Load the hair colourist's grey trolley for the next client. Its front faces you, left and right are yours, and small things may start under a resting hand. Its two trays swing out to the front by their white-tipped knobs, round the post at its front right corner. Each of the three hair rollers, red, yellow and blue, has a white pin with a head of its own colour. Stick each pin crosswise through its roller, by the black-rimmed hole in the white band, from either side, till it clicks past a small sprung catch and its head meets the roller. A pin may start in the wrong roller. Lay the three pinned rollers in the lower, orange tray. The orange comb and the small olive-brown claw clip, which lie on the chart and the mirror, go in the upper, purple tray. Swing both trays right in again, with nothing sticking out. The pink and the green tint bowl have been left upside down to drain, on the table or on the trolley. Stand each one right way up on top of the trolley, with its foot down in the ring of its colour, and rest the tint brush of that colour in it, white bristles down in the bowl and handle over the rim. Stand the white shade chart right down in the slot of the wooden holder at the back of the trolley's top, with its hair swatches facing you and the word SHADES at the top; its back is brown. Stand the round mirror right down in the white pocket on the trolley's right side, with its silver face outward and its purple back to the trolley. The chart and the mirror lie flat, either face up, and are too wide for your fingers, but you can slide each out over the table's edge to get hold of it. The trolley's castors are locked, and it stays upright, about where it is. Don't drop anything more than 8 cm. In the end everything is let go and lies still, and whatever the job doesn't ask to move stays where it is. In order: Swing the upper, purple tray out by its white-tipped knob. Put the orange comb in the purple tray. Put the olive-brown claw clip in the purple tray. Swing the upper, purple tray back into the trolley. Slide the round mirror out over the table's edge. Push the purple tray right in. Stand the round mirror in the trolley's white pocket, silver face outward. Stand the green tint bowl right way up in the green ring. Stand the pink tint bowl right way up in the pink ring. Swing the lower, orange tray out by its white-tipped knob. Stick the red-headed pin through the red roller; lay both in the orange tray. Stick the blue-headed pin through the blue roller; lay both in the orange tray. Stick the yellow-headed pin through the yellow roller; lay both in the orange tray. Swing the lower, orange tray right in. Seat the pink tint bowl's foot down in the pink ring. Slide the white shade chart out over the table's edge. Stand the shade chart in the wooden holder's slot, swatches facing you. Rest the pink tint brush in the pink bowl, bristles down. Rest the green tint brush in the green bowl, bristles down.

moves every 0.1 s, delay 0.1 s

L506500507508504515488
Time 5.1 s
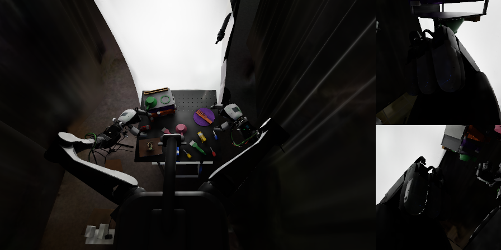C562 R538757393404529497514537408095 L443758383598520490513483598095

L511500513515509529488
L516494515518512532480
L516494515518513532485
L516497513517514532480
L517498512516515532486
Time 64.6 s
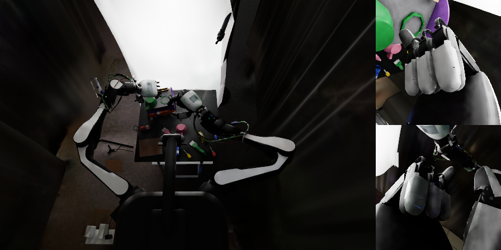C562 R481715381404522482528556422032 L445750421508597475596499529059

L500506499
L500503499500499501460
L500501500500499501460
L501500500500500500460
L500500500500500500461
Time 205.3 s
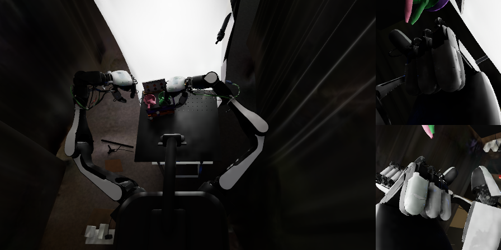C562 R482723392462568437591514461023 L425722402541572444580502560024

R506498494
R506499494
R506499494
R506499494
R504499497
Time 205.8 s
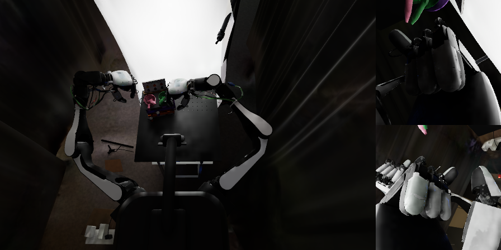C562 R484723389462568437591514461023 L425722402541572444580502560024

R503499499
R502499501
hold
hold
hold
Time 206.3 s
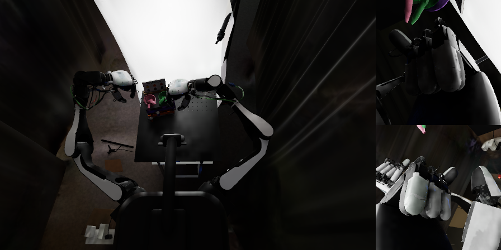C562 R485723389462568437591515461023 L425722402541572444580502560024

hold
hold
hold
hold
hold
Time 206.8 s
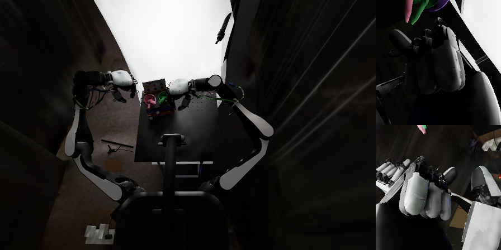C562 R485723389462568437591515461023 L425722402541572444580502560024

hold
hold
hold
hold
hold
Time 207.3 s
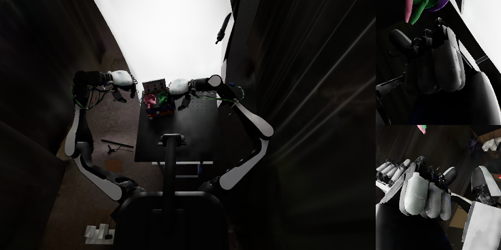C562 R485723389462568437591515461023 L425722402541572444580502560024

done
